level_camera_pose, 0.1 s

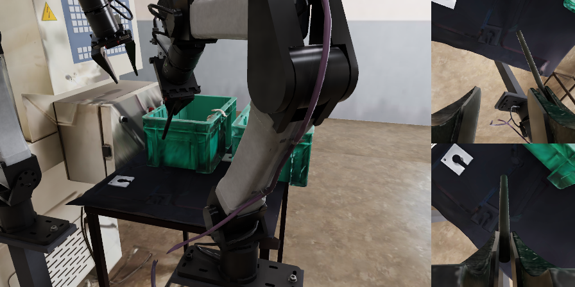R -99 195 696, -33 65 68, 90 0 44, 10. L -213 129 765, 24 93 27, 93 -30 21, 45. Camera 424, 0 37 93, 100 1 0
R475549424467565568590500544010 L447532441524593527593470521045

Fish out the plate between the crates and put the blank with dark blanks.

R475548425466563569590500544000 L452537438529595508587470538045
